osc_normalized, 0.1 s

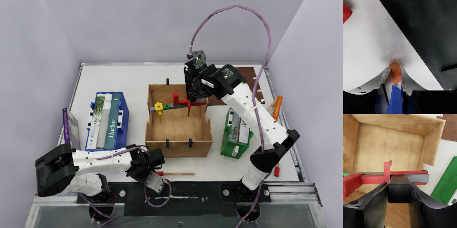R 317 -80 304, 65 13 -75, 19 -98 -1, 26. L 86 167 19, 0 2 -100, -87 50 1, 14. Camera -162 15 944, 51 -1 -86, -1 -100 0

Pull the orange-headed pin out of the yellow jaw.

[0.000, 0.000, 0.000, 0.000, 0.000, 0.000, 1.00, 0.000, 0.000, 0.000, 0.000, 0.000, 0.000, 0.16]
